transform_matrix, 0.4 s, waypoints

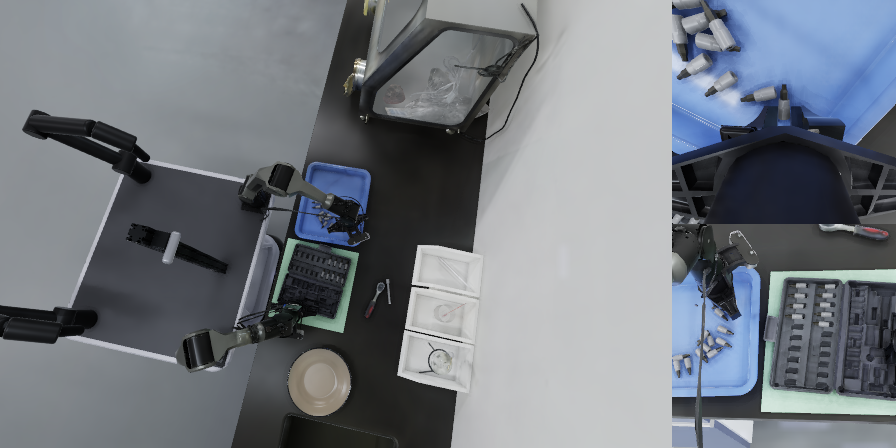R 267 -75 30, 3 35 -94, 100 5 5, 0. L 389 250 19, 0 0 -100, 83 56 0, 11. Camera 400 -88 1337, -4 25 -97, 98 20 1
right matrix: -0.067 0.997 0.032 0.267 0.935 0.052 0.351 -0.075 0.348 0.054 -0.936 0.030; gripper: 0.000
left matrix: -0.559 0.829 -0.004 0.389 0.829 0.559 0.000 0.250 0.002 -0.004 -1.000 0.019; gripper: 0.011

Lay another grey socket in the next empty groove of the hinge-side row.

right matrix: -0.063 0.998 0.026 0.264 0.938 0.051 0.343 -0.076 0.341 0.046 -0.939 0.019
left matrix: -0.558 0.830 -0.019 0.382 0.830 0.558 0.002 0.236 0.012 -0.014 -1.000 0.057; gripper: 0.003
